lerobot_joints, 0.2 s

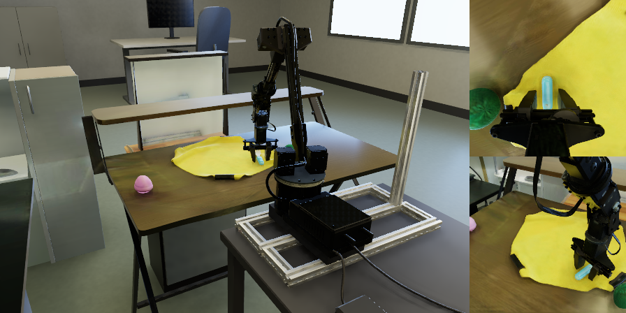R joints -19 30 15 1 43 3, 325 -117 14, 1 0 -100, 39 92 1, 33. Camera -509 419 430, 81 -44 -39, -48 -88 0
{"j1.pos": -19.3, "j2.pos": 30.3, "j3.pos": 14.8, "j4.pos": 1.2, "j5.pos": 42.9, "j6.pos": 3.0, "grip.pos": 59}

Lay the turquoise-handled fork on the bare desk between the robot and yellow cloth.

{"j1.pos": -19.3, "j2.pos": 30.3, "j3.pos": 14.8, "j4.pos": 1.2, "j5.pos": 42.9, "j6.pos": 2.9, "grip.pos": 50}
